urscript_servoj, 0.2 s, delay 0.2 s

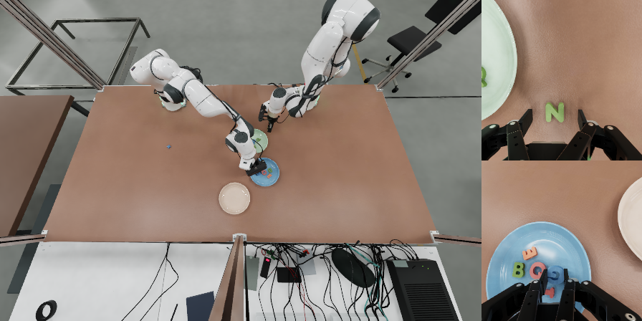R joints 50 65 -3 -59 5 149 24, 583 130 40, 28 31 -91, 41 -89 -18, 29. L joints -19 9 -30 -160 23 167 34, 222 233 14, 0 1 -100, -97 24 0, 75. Camera 854 30 1051, -33 -1 -94, 0 100 -1
servoj([0.8746, 1.1373, -0.0540, -1.0348, 0.0808, 2.6031, 0.4154]) # right
rq_move(170) # right
servoj([-0.3242, 0.1573, -0.5201, -2.7934, 0.3934, 2.9098, 0.5954]) # left
rq_move(40) # left

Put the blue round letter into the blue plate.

servoj([0.8713, 1.1303, -0.0475, -1.0489, 0.0801, 2.6077, 0.4117]) # right
rq_move(255) # right
